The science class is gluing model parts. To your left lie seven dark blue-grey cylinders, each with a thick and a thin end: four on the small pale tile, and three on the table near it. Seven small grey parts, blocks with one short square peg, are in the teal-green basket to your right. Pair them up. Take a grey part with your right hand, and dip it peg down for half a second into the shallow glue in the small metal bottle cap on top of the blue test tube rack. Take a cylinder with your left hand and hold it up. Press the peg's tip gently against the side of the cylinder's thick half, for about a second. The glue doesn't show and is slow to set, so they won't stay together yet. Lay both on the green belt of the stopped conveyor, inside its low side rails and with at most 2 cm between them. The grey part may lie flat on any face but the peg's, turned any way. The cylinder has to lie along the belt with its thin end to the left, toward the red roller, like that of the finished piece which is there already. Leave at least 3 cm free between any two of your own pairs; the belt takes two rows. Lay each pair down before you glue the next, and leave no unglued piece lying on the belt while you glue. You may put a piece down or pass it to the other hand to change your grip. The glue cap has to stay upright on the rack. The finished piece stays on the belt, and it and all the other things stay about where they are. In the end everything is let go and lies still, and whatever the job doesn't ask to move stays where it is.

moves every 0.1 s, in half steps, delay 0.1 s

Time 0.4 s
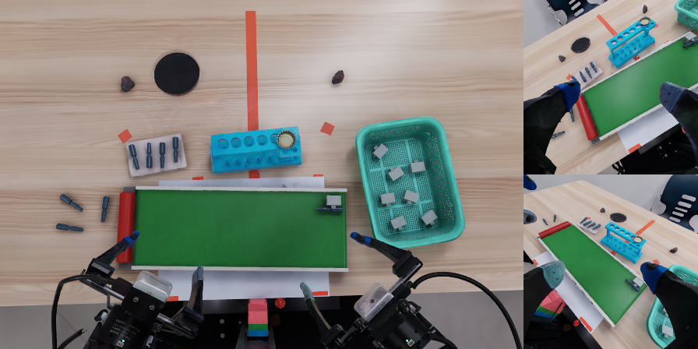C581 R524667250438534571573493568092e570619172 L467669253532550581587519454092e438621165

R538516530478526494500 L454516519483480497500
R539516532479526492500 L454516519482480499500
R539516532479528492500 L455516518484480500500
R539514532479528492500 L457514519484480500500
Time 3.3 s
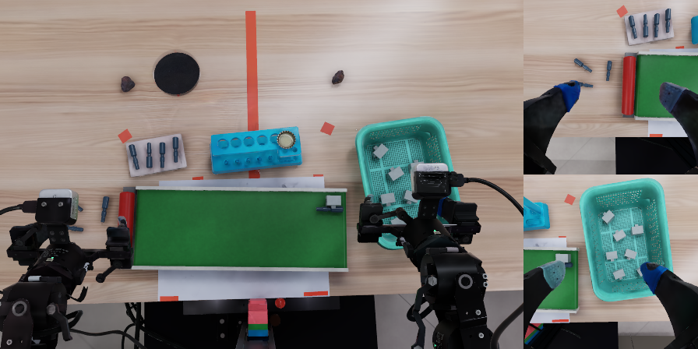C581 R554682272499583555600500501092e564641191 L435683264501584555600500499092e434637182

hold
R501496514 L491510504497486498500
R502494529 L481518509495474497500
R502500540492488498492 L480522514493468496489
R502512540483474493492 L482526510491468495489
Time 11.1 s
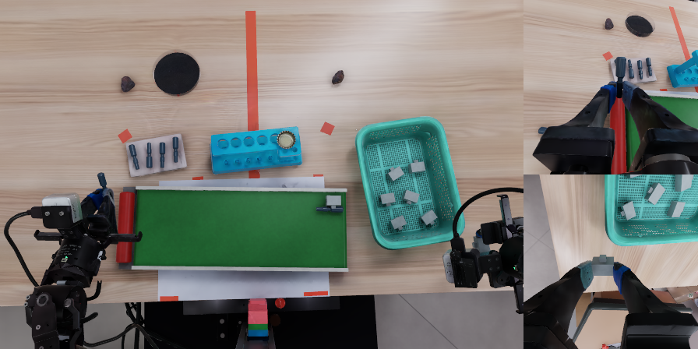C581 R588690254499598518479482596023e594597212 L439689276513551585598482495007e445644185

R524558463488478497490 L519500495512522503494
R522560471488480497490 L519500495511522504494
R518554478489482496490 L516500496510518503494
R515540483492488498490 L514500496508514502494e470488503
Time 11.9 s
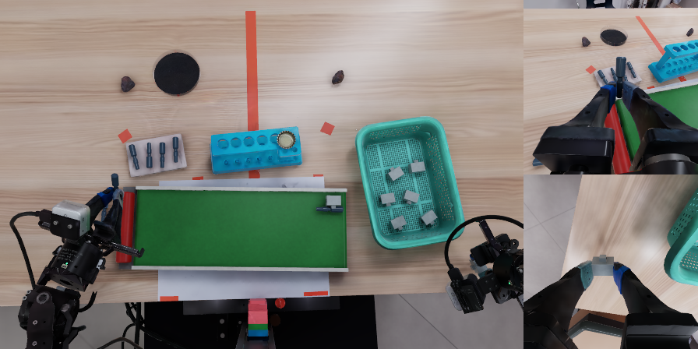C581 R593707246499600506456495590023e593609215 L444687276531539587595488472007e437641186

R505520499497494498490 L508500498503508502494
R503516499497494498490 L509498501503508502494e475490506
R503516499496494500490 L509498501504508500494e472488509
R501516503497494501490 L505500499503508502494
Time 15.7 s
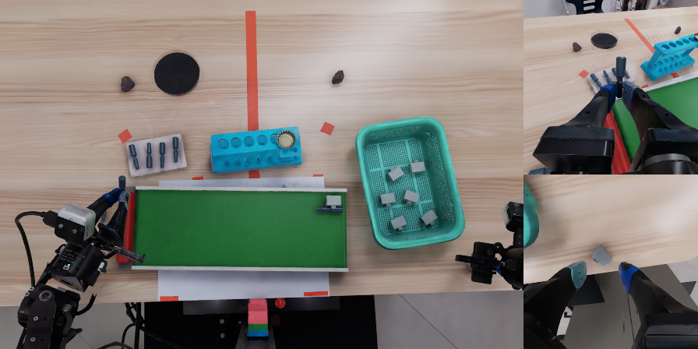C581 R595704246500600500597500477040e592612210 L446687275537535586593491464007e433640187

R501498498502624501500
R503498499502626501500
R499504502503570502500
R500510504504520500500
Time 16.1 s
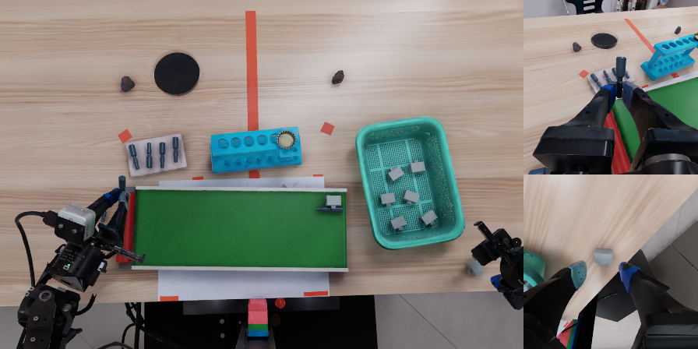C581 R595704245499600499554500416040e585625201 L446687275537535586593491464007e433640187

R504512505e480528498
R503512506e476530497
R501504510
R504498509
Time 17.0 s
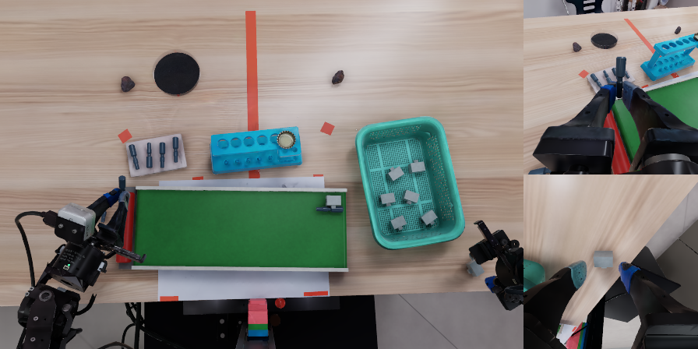C581 R595707245499600500550500413040e581630199 L446687275537535586593491464007e433640187

R502498504
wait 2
R498502499
R497506498
R497512498
R496518500e477528500
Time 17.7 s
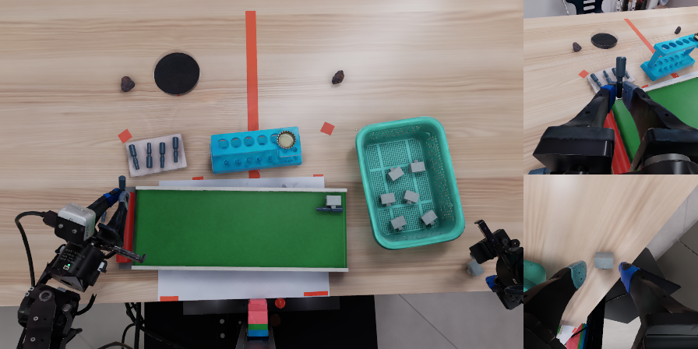C581 R595707245500600501550501413040e581630200 L446687275537535586593491464007e433640187

R498520499e473532503
R493518500
R497514501
R498512499
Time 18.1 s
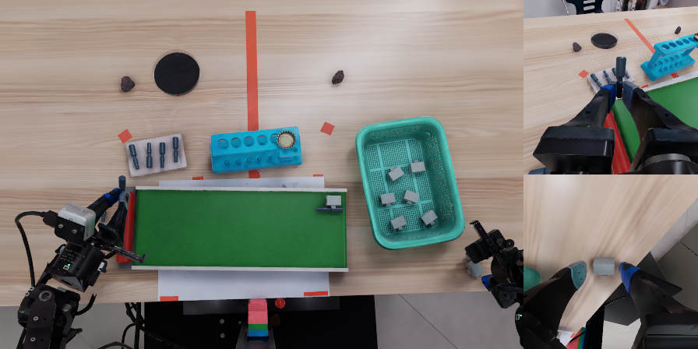C581 R595710245500600501550501413040e577634200 L446687275537535586593491464007e433640187

R498510499500500500490
R497510498500500500490e486514501
R497508498499500502476e486514501
R496506500501502503481
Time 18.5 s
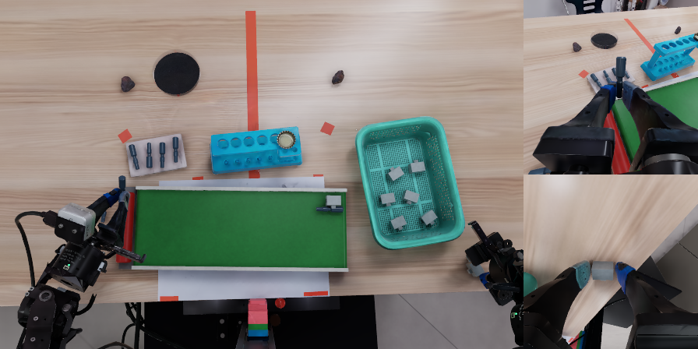C581 R595712245501600500551500414028e576636201 L446687275537535586593491464007e433640187

R500502500500502500489
R497502498500502500490
R497484498500500500490
R497468498499500502490
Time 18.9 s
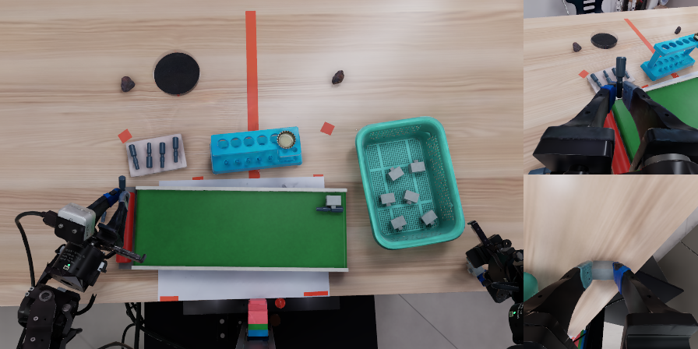C581 R595712245500600501550501413023e575636200 L446687275537535586593491464007e433640187

R494444503508492498490
R491428511521484492490
R473428519527478490490e484486440
R461434523529476489490e471496446
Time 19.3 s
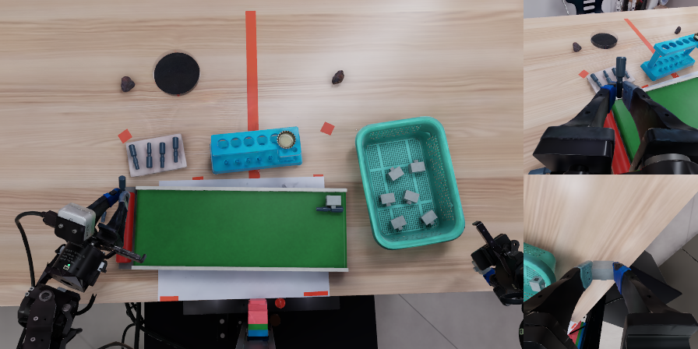C581 R593701247503600510556507417023e576633193 L446687275537535586593491464007e433640187

R444442532533476491490
R442448531531476490490
R439456536530476492490
R439462536530476492490
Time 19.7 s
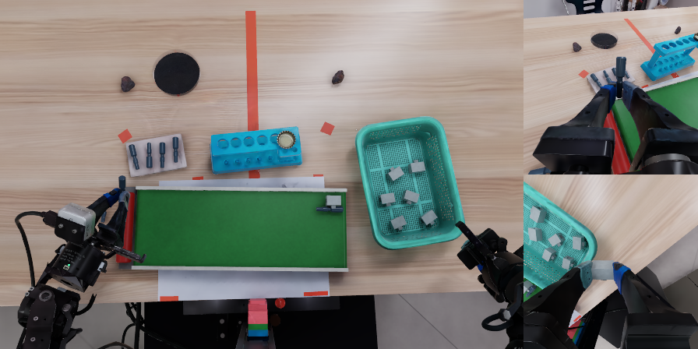C581 R583690253506595532569519430023e571632185 L446687275537535586593491464007e433640187

R459476522519484495490e472510484
R456482520519484495490e469512486
R447478531525482494490
R454480526521484496490
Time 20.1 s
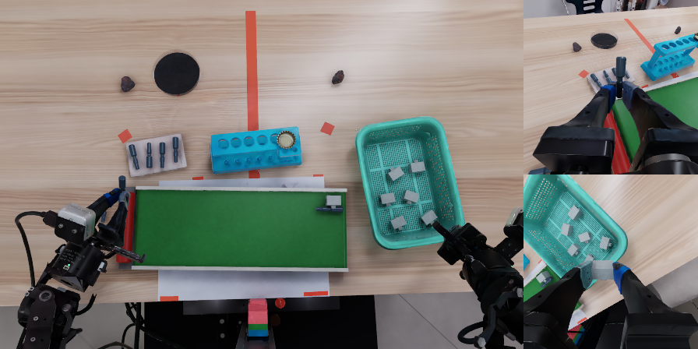C581 R575685259507588548578525443023e566634182 L446687275537535586593491464007e433640187

R452484523519484495490
R446482529523480493490
R450486522517484498490
R455488525519486495490
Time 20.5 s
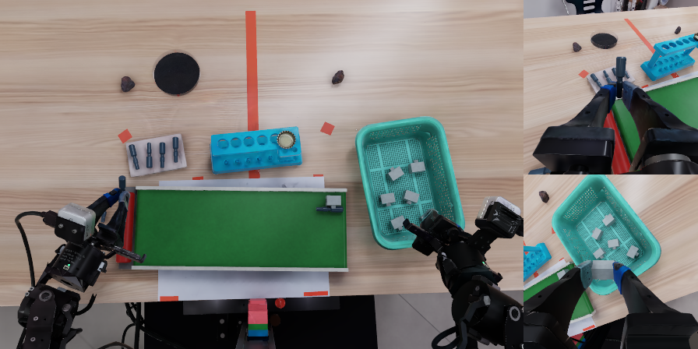C581 R566681265503579561586529458023e562635180 L446687275537535586593491464007e433640187

R446484533526480492490
R449490523517484498490
R453488525518486497490
R445486535526482492490
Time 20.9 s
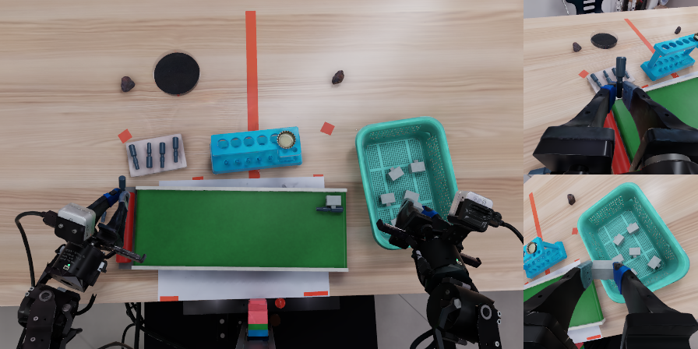C581 R557679270500570571591530471023e561636180 L446687275537535586593491464007e433640187

R450492526518484497490
R454496524518484497490
R447492534526480492490
R454496524518484497490
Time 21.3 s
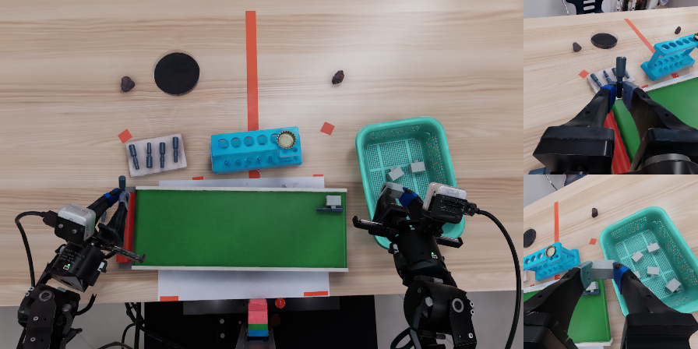C581 R548676277494558582595528487023e559638182 L446687275537535586593491464007e433640187

R455498525518486497490
R446496533525482494490
R451500524516484496490
R455502525517486494490
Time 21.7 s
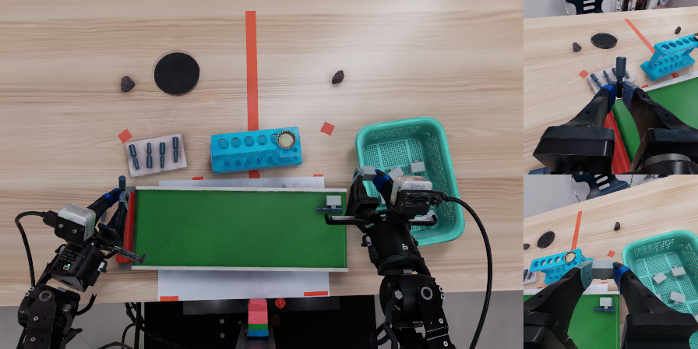C581 R538675282486545588597525503023e557641186 L446687275537535586593491464007e433640187

R446500533525482494490
R451502524518484497490
R455506525517486494490
R444506532523482493490
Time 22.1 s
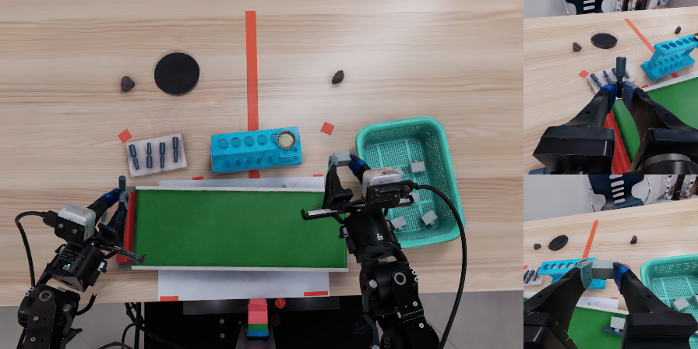C581 R529675288479533592597519516023e556645191 L446687275537535586593491464007e433640187

R453506525518484497490
R461512523516486496490
R461514523517486494490
R455514522516484496490
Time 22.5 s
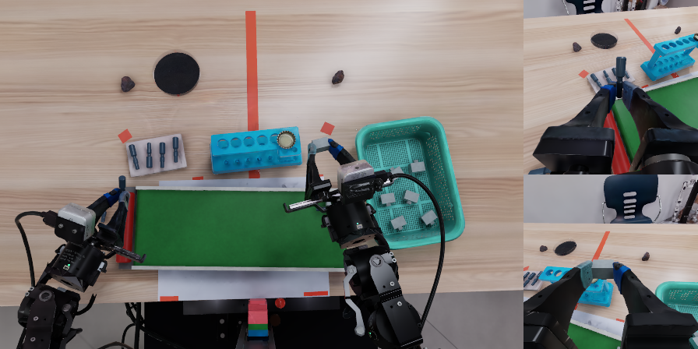C581 R521676294470521593595511528023e554648197 L446687275537535586593491464007e433640187

R473510514509492496490
R482516510508494498490
R484518507510492499490
R485522505506492497490
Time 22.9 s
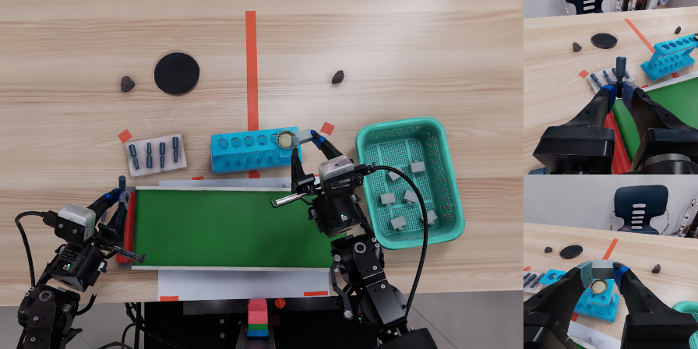C581 R516678297464513592593506536023e552649203 L446687275537535586593491464007e433640187

R488516505506494497490
R487512506508494498490
R488514505505494499490
R488514505505494499490
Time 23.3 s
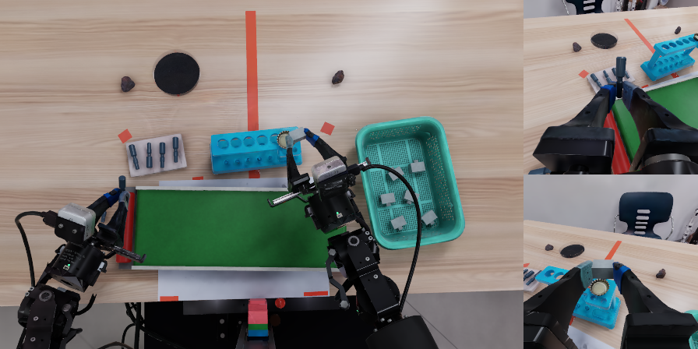C581 R514681298460509591592502540023e551650207 L446687275537535586593491464007e433640187

R488512505505494499490
R492508502
R496504500
R497500498
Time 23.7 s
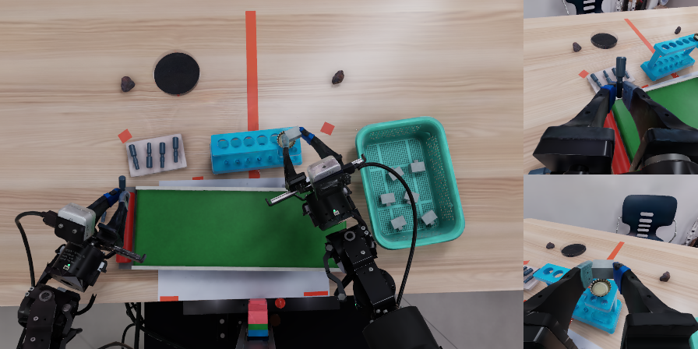C581 R512683299458507590591500542023e550650210 L446687275537535586593491464007e433640187

R496500500
R496498500
R496498500
hold
hold
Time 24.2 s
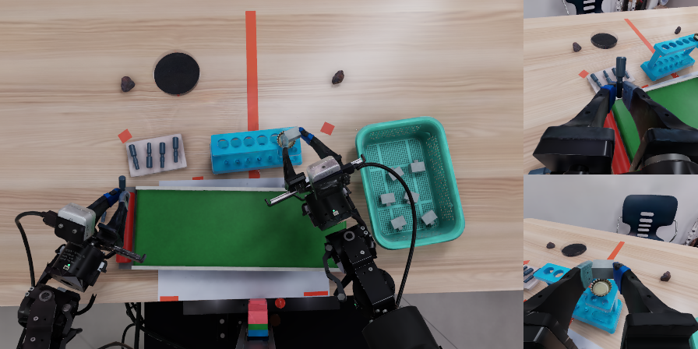C581 R512683299458507590591500542023e549650210 L446687275537535586593491464007e433640187

R492508502
R487518506
R490516506
R498516503
R501516503
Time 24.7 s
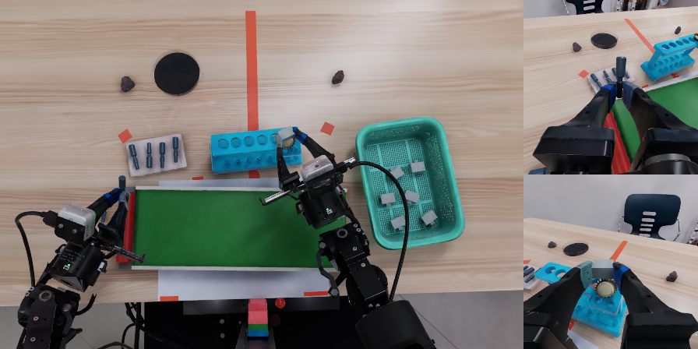C581 R510685299457507590590501543023e548651212 L446687275537535586593491464007e433640187

R499514502
R501514503
R502514501
R502518501
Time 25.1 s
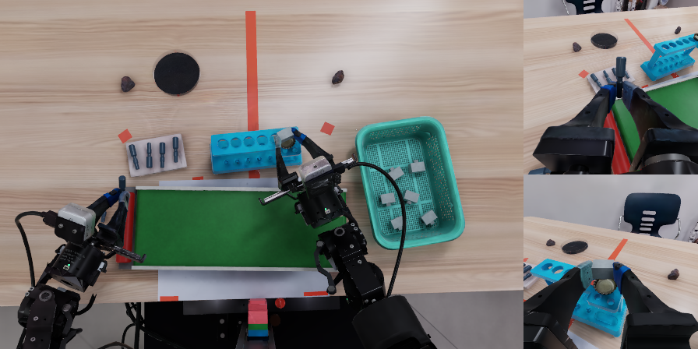C581 R510688300457507590590501543023e546651214 L446687275537535586593491464007e433640187

R500512500
R501510498
R505508496
R504506498
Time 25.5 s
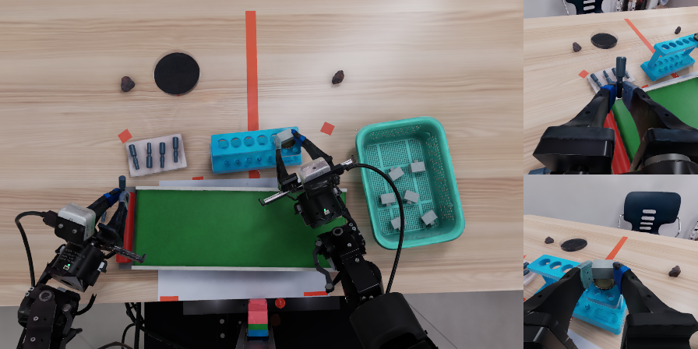C581 R510690300457507590590500543023e546651215 L446687275537535586593491464007e433640187

hold
hold
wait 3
R500494500 L517494498506508501494
R500488500 L534488497512516503494
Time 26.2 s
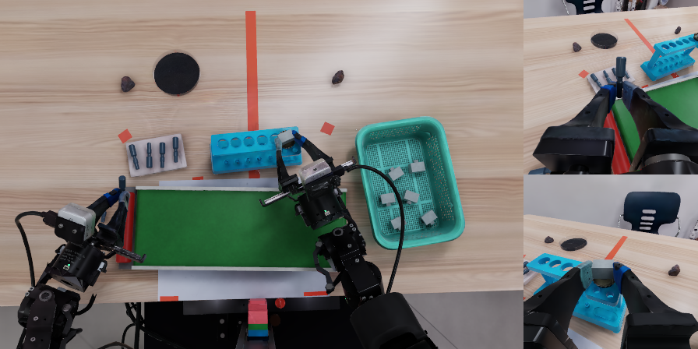C581 R510690299457506590590500543023e546651215 L446687275538535586592491463007e433640187

R501472498 L547490495515520502494
R505468496 L549490496513520501494
R500466496489498498490 L548494498513520501494e486500515
R495468497476498497490 L546496497513520501494e487500518
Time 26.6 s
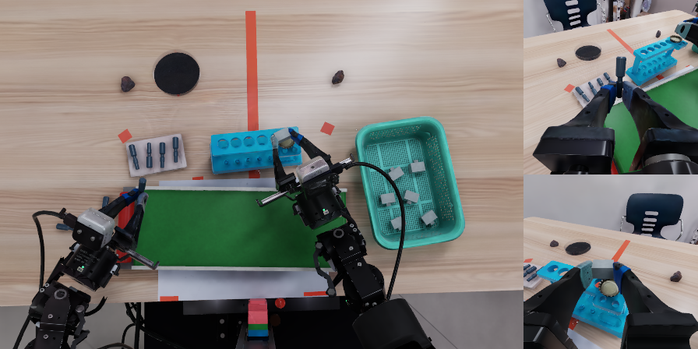C581 R508685299456509589590501544023e547651212 L455684275548527583587497451007e433640188

R490468494470494499490 L544498496513520505494
R483470493468492500490 L544498496514518504494
R483478493467494497490 L545498499515518502494
R480478491469494498490 L545498499512518503494
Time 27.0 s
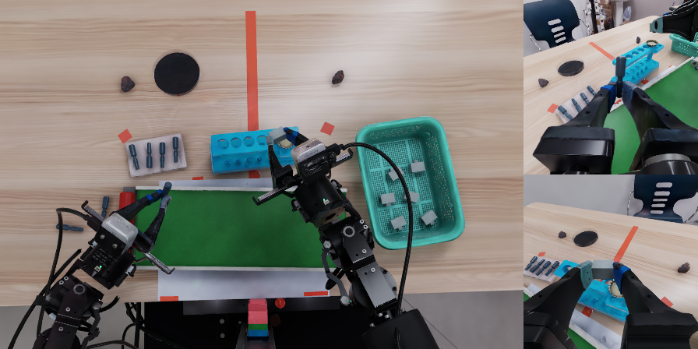C581 R505681298453530583588510547023e550650208 L465683274559520578579505439007e432641192

R480480491466492499490 L547498500512518503494
R481480493466492499490 L547496500513520501494
R480476498469494498490 L547498500513520501494
R478478494468494500490 L547498500515518502494
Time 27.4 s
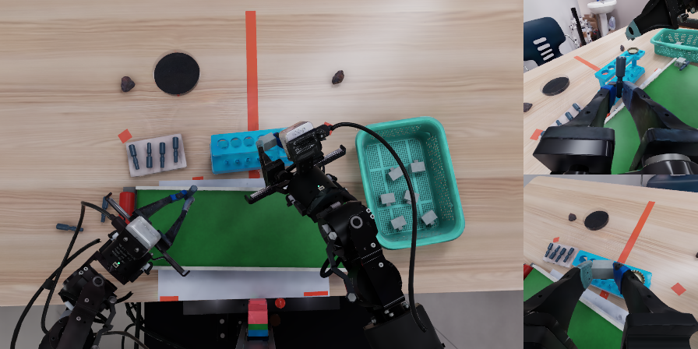C581 R501680295449552569585520548023e550650211 L474682273570513571569513429007e433643195

R476478493468494500490 L547498500515518502494
R478480494468494500490 L547498502512518503494
R476482493468494500490 L545496506512518503494
R477484491466494499490e494492554 L546494504513518501494
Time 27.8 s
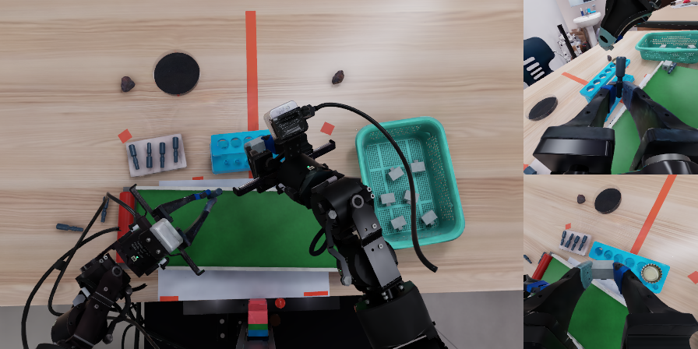C581 R497677292447568551583530547023e547651218 L483681273578508562559522422007e434645200

R476486490466494499490e497490556 L541496510513518501494
R480490491470494496490 L533496515512516503494
R490496494478496498490 L521496515508512502494
R486494489478496501490 L512498507504506500494
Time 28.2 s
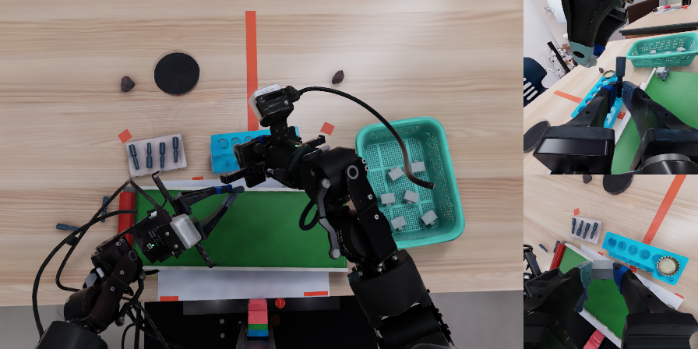C581 R493675290446578533582539542023e545649228 L490680275585504553549530418007e436646206

R488498486475496499490e508486537 L504502500
R486494489478496498490e513482540 L504504498
R499500497489498496490
R503502495488500497490
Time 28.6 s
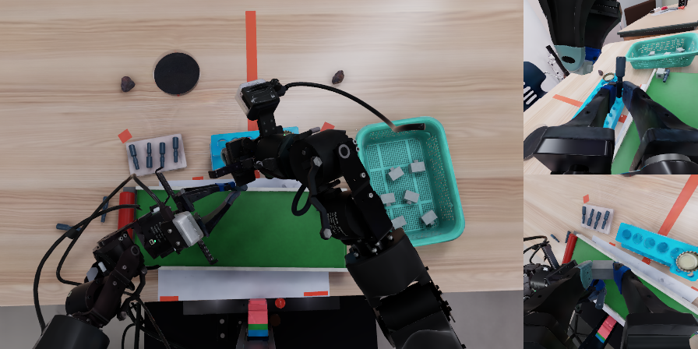C581 R489674288445581519580545539023e545647234 L491680276586504552548531418007e436647207

R501504487480498498490
R496500486478496498490e517482531
R495498488482498499490e523480532
R506502497493498496490
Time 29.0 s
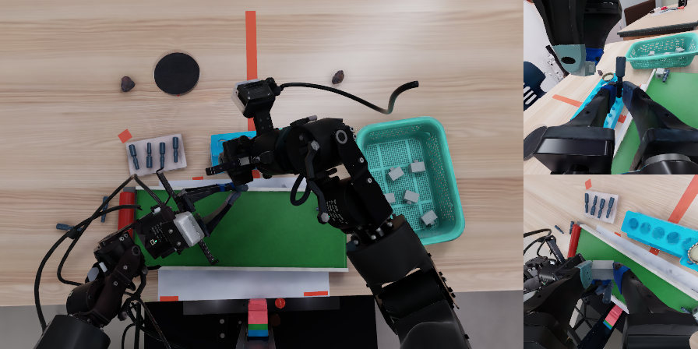C581 R488674285445583507579549536023e546645238 L491680276586504551548531418007e437647207

R508504502
hold
hold
hold
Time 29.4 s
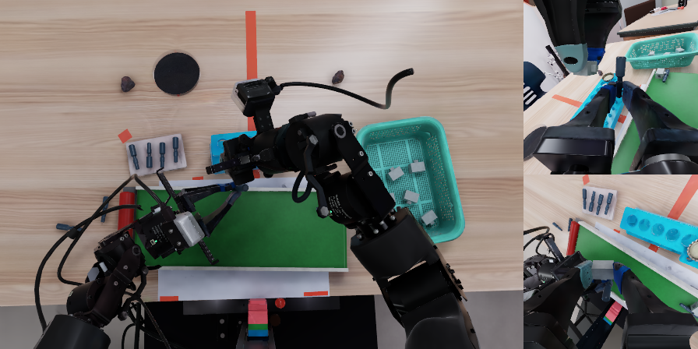C581 R489674285446584505580549535024e548643240 L492680276586504551548531418007e437647207

R507502492
R511502486
R508502482
R506504482e528496496
R506504482e532492500
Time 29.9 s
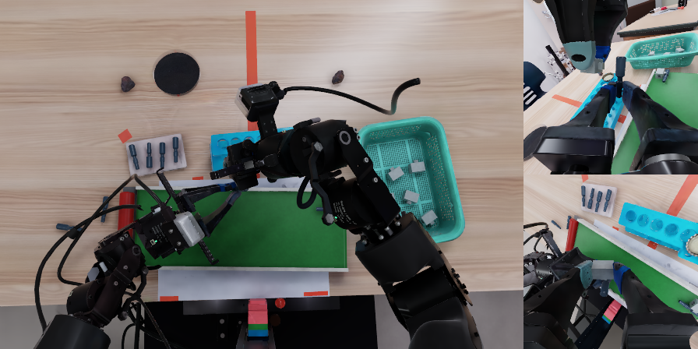C581 R490674283446584505580549535024e550644238 L492680276586504551548531418007e437647207

R508504491
R503498495
R501498494
R503502490
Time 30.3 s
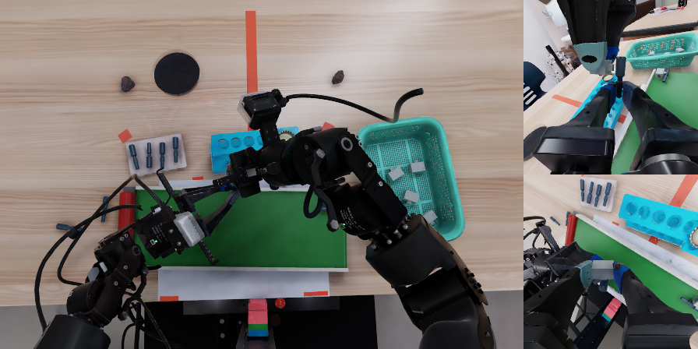C581 R491675281446584505580549535024e553643238 L492680276586504551548531418007e437647207

R503504488e521492501
R502504489e519492504
R503502495
hold
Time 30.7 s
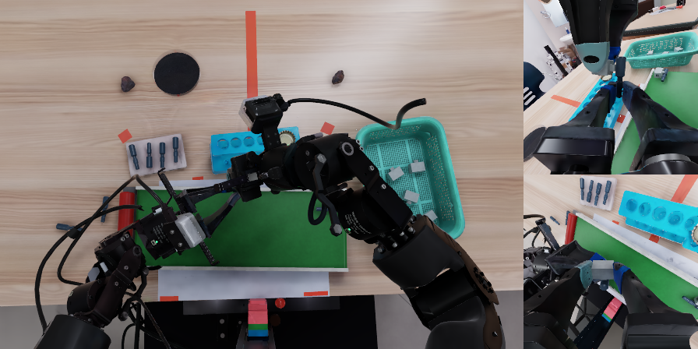C581 R491675280446584506580549535024e556642238 L492680275586504551547531417007e436647207

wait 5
L500502488494502510494
L500506477487504522494
L493504477485508529494
L490502482485510529494
